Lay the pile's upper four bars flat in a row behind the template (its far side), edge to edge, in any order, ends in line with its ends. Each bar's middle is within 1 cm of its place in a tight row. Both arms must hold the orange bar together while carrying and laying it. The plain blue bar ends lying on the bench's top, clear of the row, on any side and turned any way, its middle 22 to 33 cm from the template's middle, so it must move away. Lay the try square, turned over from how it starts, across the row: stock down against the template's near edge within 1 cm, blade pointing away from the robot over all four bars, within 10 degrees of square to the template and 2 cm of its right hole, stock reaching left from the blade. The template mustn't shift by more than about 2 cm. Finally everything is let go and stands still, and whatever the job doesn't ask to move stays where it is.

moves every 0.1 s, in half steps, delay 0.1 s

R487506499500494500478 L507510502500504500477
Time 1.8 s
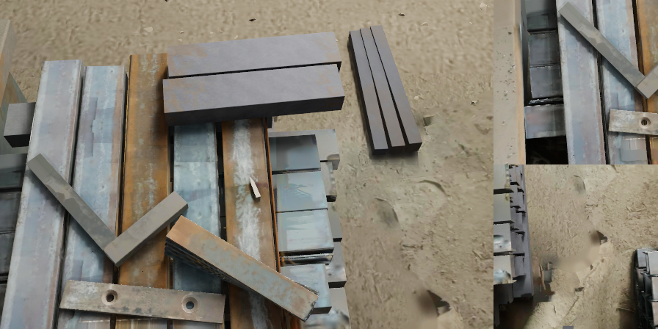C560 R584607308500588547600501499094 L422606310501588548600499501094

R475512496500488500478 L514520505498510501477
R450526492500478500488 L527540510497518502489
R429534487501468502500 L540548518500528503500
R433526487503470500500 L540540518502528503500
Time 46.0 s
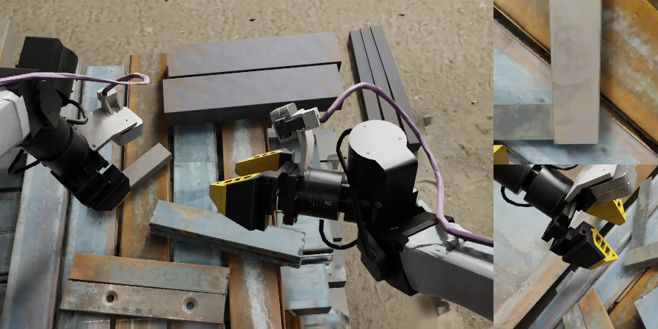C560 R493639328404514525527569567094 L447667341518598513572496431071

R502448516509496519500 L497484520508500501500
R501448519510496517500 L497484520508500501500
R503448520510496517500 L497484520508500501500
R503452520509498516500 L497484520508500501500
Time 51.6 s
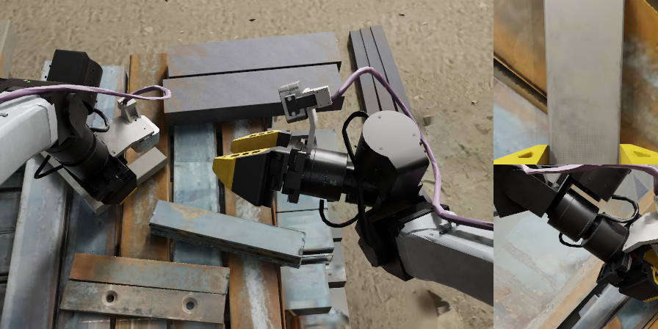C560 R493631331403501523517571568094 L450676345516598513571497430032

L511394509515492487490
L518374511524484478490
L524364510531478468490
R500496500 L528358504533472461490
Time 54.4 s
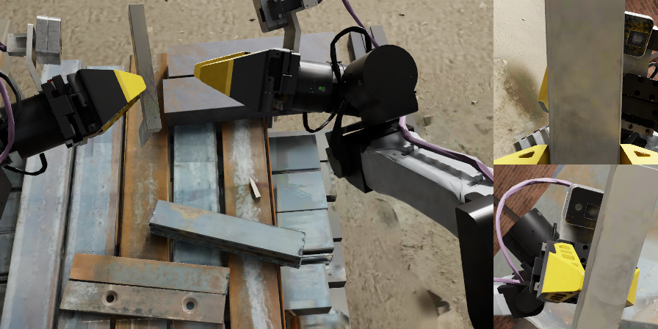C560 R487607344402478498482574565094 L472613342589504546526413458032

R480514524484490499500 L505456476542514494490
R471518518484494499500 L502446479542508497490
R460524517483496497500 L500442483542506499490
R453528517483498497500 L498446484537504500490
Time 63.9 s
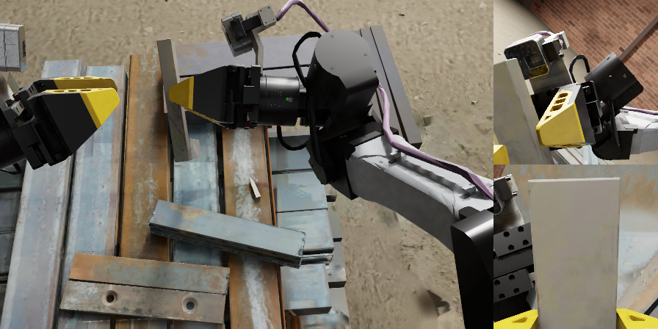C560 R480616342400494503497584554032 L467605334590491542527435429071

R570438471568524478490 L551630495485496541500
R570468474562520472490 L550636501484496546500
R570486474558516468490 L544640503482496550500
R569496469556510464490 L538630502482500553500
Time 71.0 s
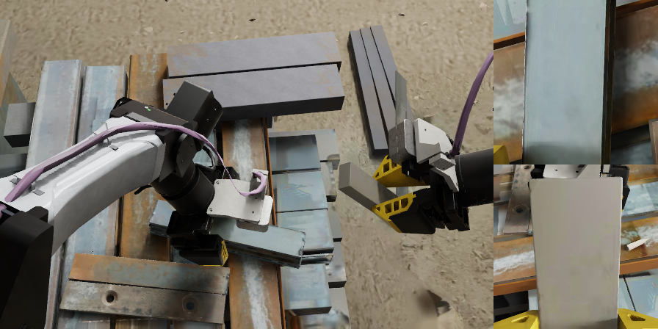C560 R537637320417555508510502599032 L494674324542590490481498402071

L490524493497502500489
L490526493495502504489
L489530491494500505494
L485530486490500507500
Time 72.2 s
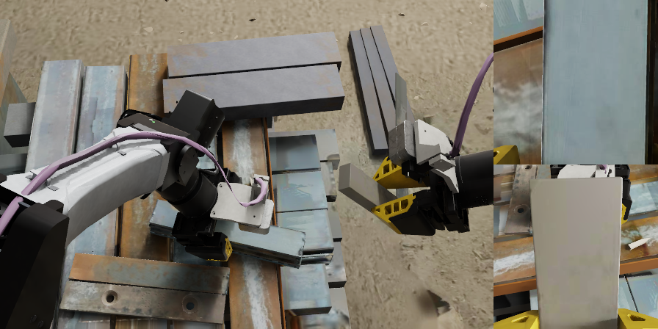C560 R537637319417555507510502599032 L495680327544590494480503402061

L481528481489500508500
L481528481489500508500
L481528481490500510500
L481528481490500510500
L481528481490500510500
L481528481489500508500
L481526484490500510508
L483524487490500510508
L481526484489500508505
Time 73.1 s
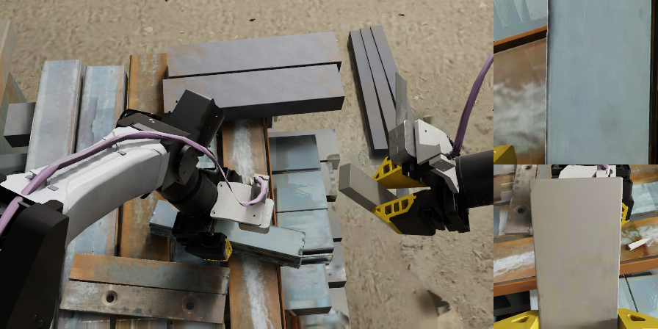C560 R537637319417555507510502599032 L495680328544590495480504402066

L481526481487500509500
L480526480487500509500
L482526479487500509500
L482526479487500509500
L482526479487500509500
L480526480487500509500
L480526480487500509500
L483526480487500509500
L483526480487500509500
L483506480487500509500
L483488480487500509500
L484488482489500508500
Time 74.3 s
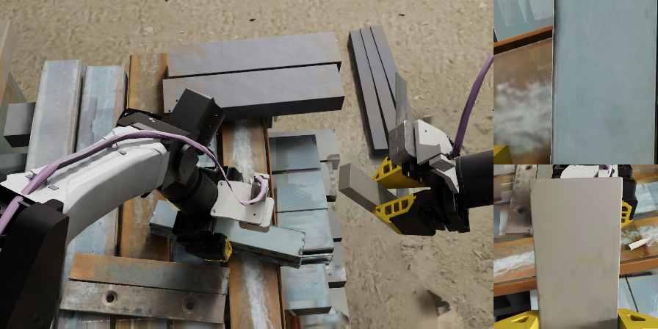C560 R537637319417555507510502599032 L495680328544590495480504402068

L485488483490500507500
L489490485492500506500
L490490490494500505500
L491490491495500504500
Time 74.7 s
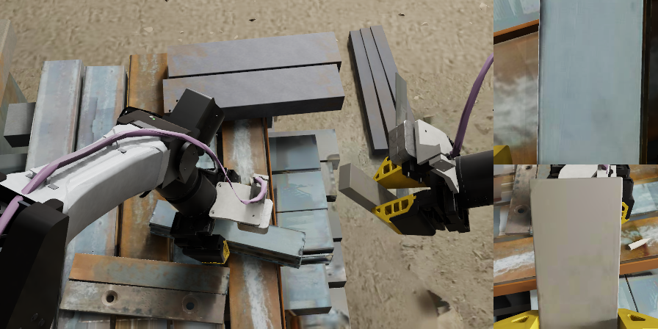C560 R537637319417555507510502599032 L494680327542591492480501402068

L492488493495500504500
L494488492495500504500
L492488493495500504500
L492488493
L492490493
L492490493
L492488493
L492488493
L494490492
L494490492
L494490492
L492490493
L492490493
L492490493
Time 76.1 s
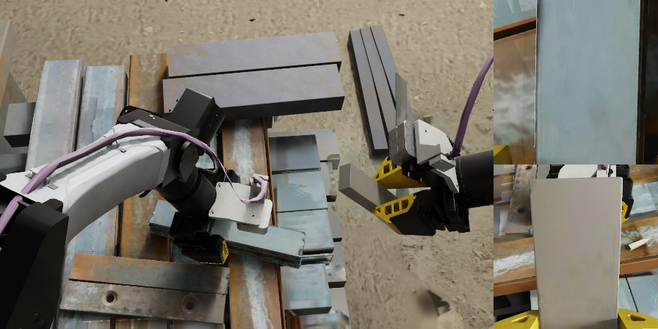C560 R537637319417555507510502599032 L493679326541591492480500402068

L495490494
L495490494
L496490495
L495490496
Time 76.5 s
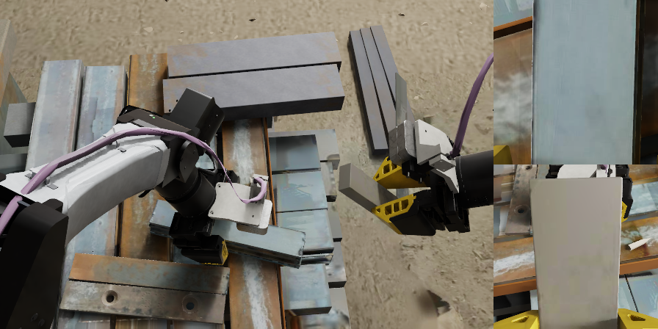C560 R537637319417555507510502599032 L493679326541591491480500402068

L495490496
L496490495
L496494495
L495496496
L495504496
L496508498
L498510497
L495516496
L495518496
L495518496
L495518494
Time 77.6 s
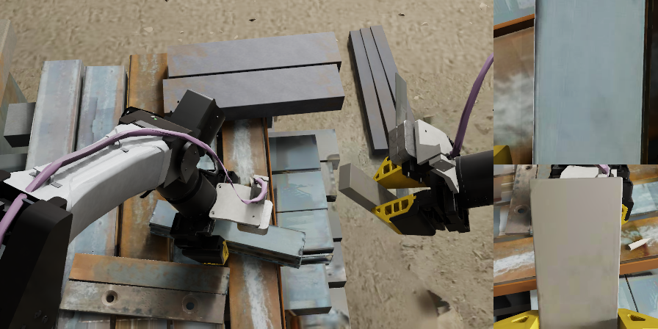C560 R537637319417555507510502599032 L493681327541591492480500402068

L494516492
L493514490
L492512489
L492512489
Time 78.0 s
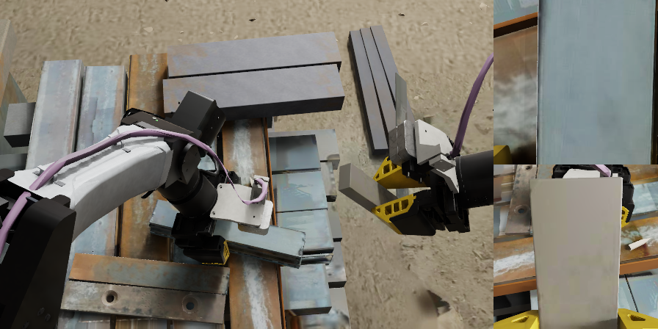C560 R537637319417555507510502599032 L494682327541591492480500402068

L492512489
L492512489
L492512489
L495512489
L495512489
L493512488
L492512489495502504464
L492512489495502504464
L493510490495500504481
L493510490495500504494
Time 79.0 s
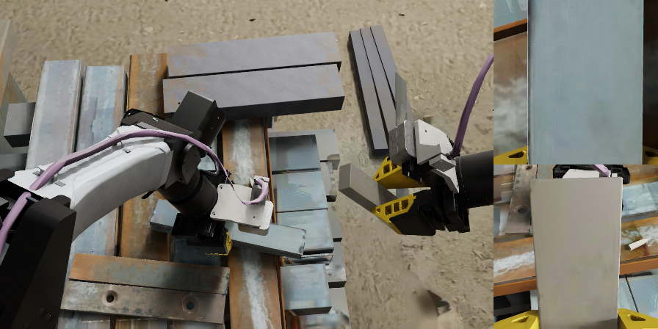C560 R537637319417555507510502599032 L494682327541591492479501402039

L493512490495500504494
L491512491495500504494
L484510492495500504504
L478510494495500504500
L459510498495498504500
L441508504495498504500
L421506511496496505500
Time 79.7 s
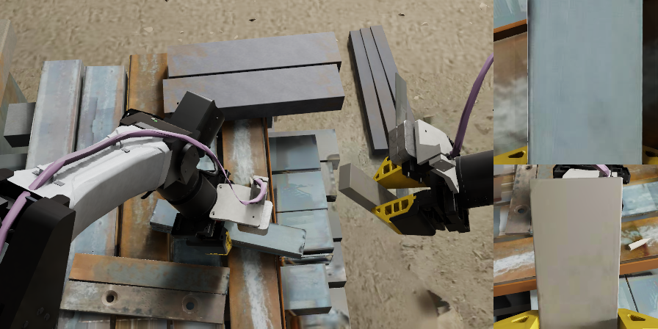C560 R537637319417555507510502599032 L494682327543590491479501402039

L403504513496494508500
L393504516495492511500
L392502515498494511500
L397500511498496514500
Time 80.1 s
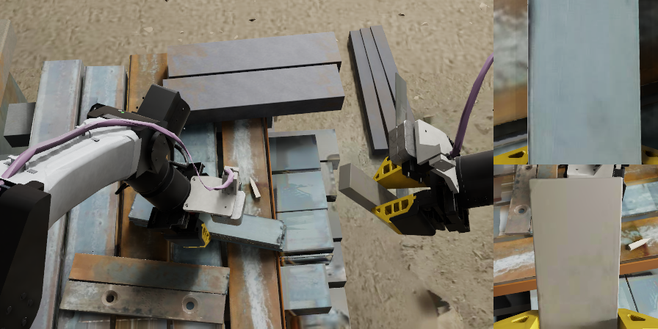C560 R537637319417555507510502599032 L484682330546588491482500402039

L401498507498496514500
L403496509498496514500
L402496512497496512500
L407494521497492512500
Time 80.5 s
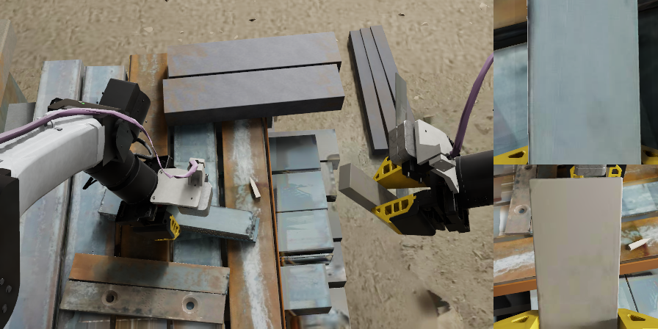C560 R537637319417555507510502599032 L473682333546588493484500401039

L414492531498490511500
L427492543497486510500
L436492552499482508500
L450492561498480507500
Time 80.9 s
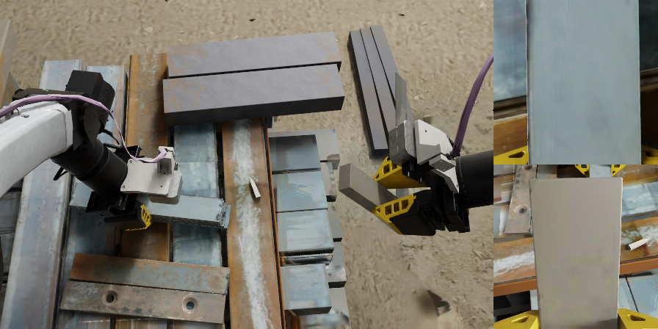C560 R537637319417555507510502599032 L463682338544590494489499401039

L457490566499478506500
R484502502499500498490 L469490572499478506500
R466502505499500496490 L478490575501480504500
R439502508500500490490 L485490575501482504500
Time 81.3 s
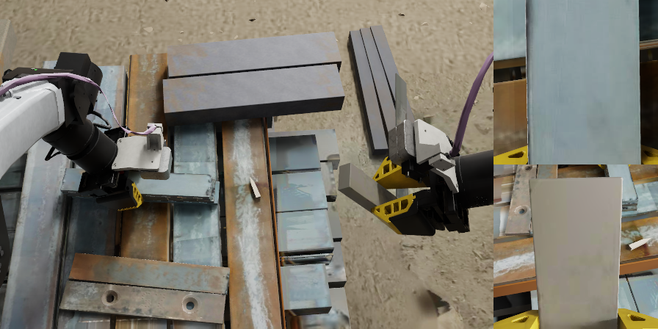C560 R537637319417555507511503599032 L459682347543590496496497400039

R421502511501500484490 L489490570501482504500
R422500515503502483490 L491490559501484502500
R425498523506506481490 L492490553501484502500
R428496533507510480490 L493490552501486502500
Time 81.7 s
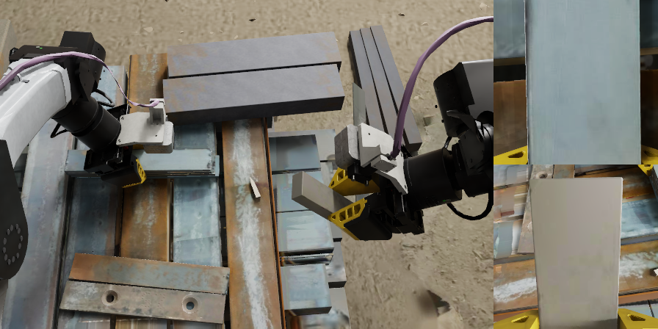C560 R523638317419558500506508600032 L458682356542591498502497400039

R432492539512510479490 L493490552501486502500
R441488545514510482490 L494490546503488500500
R452494550514512485490 L495490538502488499500
R474502549513512488490 L496492525502490499519
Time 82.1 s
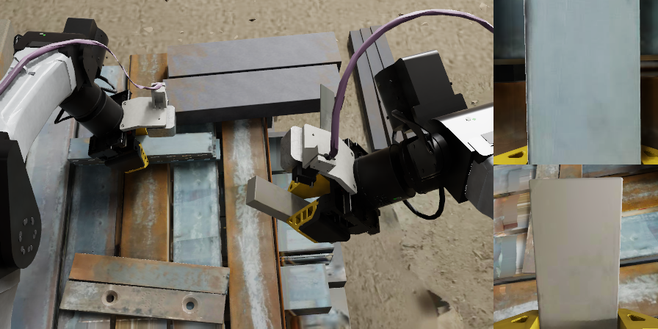C560 R512637316423564499506508599032 L459682362541591500506497400039

R489506545512510489490 L496492518502492499519
R497502544514510492490 L494492512500494500512
R497498544515508494490 L495492506
R498496541516506495490 L494492505
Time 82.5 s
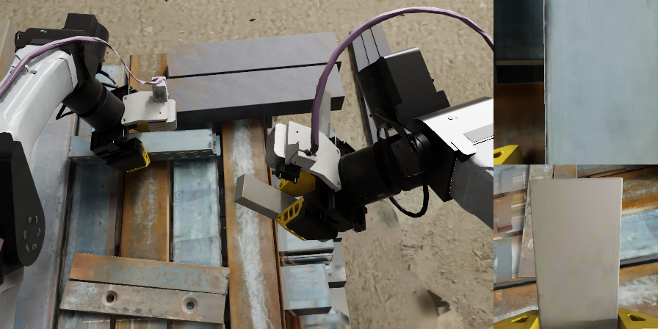C560 R510638317425566499508510599032 L459682365541591502508499400057

R497496540516504495490 L494492499
R497496540516504495490 L493478498
R497496540516504495490 L495464496
R497496540516504495490 L501436494500494497500
R497496540516504495490 L510414493502494496500
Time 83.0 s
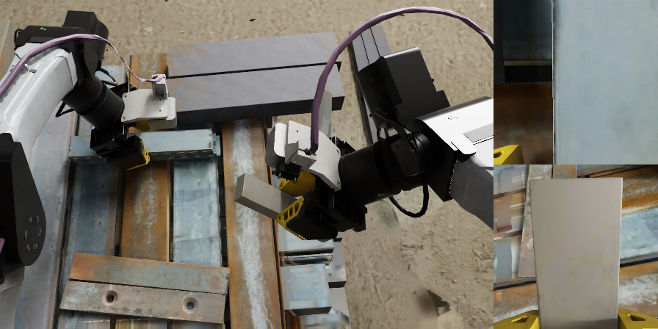C560 R510638317425567500509510599032 L459680366541591502508499400057

R497496540516504495490 L511410492502494496500
R498496534515504497490 L523384498509494491510
R498496524512504499490 L534366502513494488510
R498496514507502500490 L544360503515494487506
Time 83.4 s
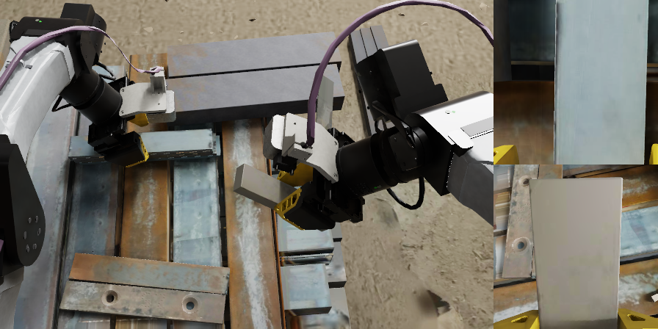C560 R509638320426568504510506599032 L459676365541591503510498401064

R499498508 L540382498512496486500
R499498506 L541398495509496489500
R499498506 L539412492507494490500
R499498506 L536416496507494490500
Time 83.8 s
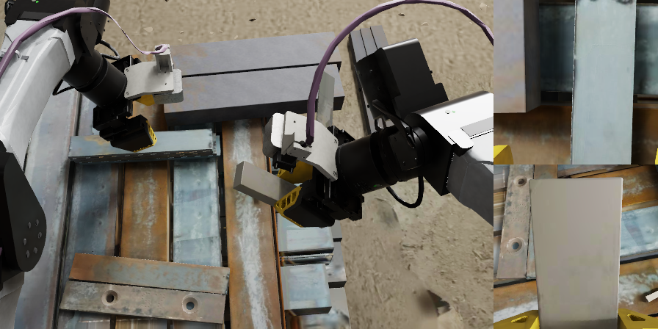C560 R509638321427568505511505599032 L464665367544590508512503401067

R499498506 L531434495507496492500
R499498506 L525446497506498495500
R498498504 L518456497506498498500
R498498504 L513462498
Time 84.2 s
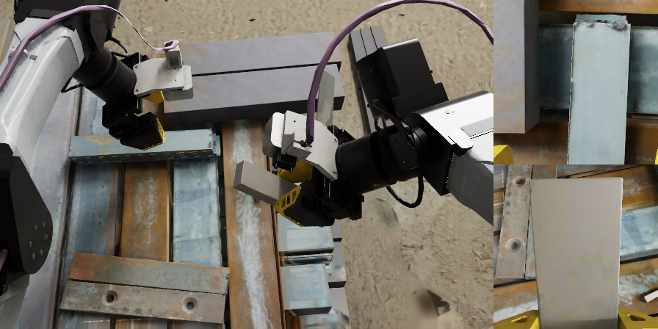C560 R509638321427568505511504599032 L467664366544589508513502401067

L510462500
L506468498506498501500
L504472499504498502500
L503478498
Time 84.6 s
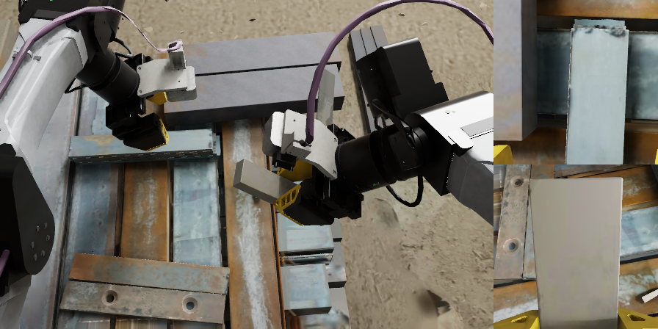C560 R509638322427568506511503599032 L468664366544590508513502401067

L505478496502500503500
L503478498
L503474498
L504474499
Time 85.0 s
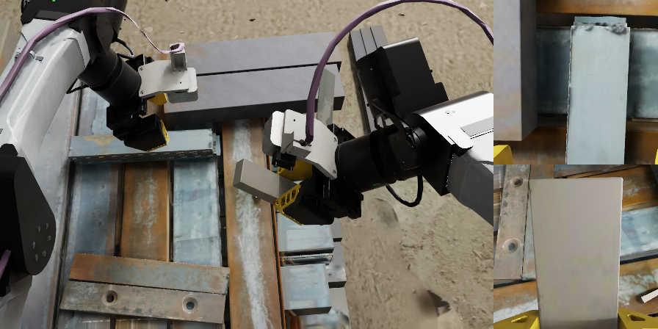C560 R509638322427568506511503599032 L468665366542590508512503401067

L504476499
L506476498
L506476498
L506476498
L503476498
L503476498
L503476498
L503476498
L503476498
L503476498
L503476498
L503476498
L503480498
